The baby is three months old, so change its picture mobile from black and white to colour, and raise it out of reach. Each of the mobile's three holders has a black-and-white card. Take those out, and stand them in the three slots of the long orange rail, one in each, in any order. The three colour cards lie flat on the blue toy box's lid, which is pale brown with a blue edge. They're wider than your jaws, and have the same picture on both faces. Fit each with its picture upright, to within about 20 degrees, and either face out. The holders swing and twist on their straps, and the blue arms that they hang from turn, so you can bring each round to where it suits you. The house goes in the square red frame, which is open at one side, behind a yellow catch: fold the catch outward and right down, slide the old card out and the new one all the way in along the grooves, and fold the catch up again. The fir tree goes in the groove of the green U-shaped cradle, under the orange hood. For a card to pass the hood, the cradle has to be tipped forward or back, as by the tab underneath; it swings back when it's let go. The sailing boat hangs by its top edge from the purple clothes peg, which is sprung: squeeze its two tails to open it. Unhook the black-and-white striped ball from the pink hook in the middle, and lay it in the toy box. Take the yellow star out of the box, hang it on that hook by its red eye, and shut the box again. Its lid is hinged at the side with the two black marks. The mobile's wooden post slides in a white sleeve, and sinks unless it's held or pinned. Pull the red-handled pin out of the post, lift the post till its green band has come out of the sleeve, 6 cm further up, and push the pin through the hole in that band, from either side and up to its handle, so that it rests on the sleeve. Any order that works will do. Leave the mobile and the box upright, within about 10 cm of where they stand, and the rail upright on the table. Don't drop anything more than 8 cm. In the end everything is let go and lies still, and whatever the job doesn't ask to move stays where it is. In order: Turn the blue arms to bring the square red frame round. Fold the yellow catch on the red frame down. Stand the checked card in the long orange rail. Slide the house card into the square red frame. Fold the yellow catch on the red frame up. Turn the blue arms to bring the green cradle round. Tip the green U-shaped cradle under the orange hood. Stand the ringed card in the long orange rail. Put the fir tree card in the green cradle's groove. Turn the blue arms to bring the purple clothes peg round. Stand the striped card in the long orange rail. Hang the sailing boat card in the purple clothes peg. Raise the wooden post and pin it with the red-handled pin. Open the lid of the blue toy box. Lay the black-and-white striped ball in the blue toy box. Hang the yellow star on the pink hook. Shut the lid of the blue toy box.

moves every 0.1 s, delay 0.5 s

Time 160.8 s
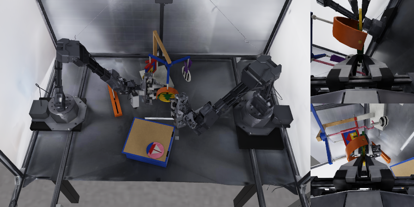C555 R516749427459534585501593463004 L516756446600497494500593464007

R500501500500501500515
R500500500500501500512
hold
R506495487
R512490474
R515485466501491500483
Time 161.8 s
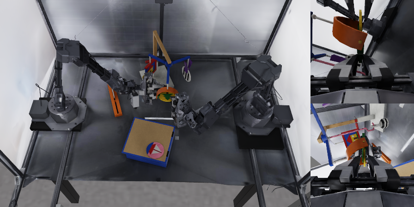C555 R518748425461534586500593464018 L516756446600497494500593464007

R512481496506458502500 L498520492472500503493
R512479499508459504500 L499518489471501503493
R512479503510460505500 L499517487472501503493
R512477513515465505500 L498515486472501503493
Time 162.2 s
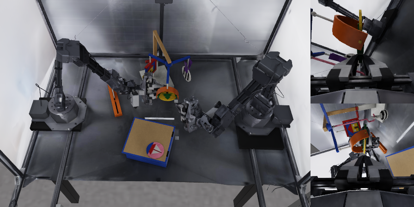C555 R523741416436531570510594467000 L516757446600498495500588452008

R512477517519469505500 L498514484472501502493
R510478522525476503500 L498513484472501502493
R508480525530481500500 L499511483472501502493
R505481536538485493500 L499510484475501502493
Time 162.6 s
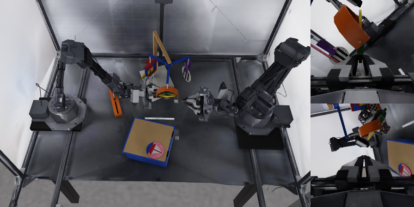C555 R528732417408523532517597481000 L515762444600499496498565424008

R502481545544487487500 L498508485477501502493
R498481543537491485500 L498508485480501502493
R496486537531494483500 L498506486481501502493
R492491536530494478500 L498507490489501502493
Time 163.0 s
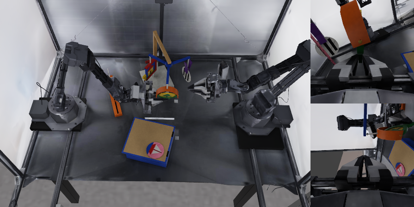C555 R533721425401511506512599512000 L515765439600499496497532405007

R489493542529494474500 L499505495497501502493
R486497547527493470500 L499505497501501501529
R484499548525493467500 L499505498501501501529
R482501547522493467500 L499505498501501502522
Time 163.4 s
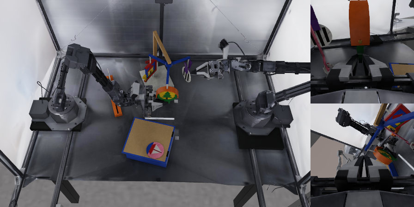C555 R535716440403525503522579557000 L515766435600499496496503400007

R481503545520493466500 L499507498
R480506544517493467500 L484506499
R480508544515494467500 L468506499
R485504529509497479500 L458501499501502502500
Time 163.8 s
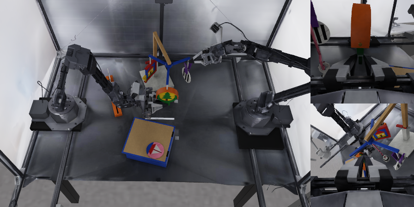C555 R533714455417555510538543582000 L515765434600498496496499400032

R490501513503499491500 L456496499500504503500
R493498502 L455490502498508507500
R493498499 L453487505497511511500
R493498499 L464484507500512513500
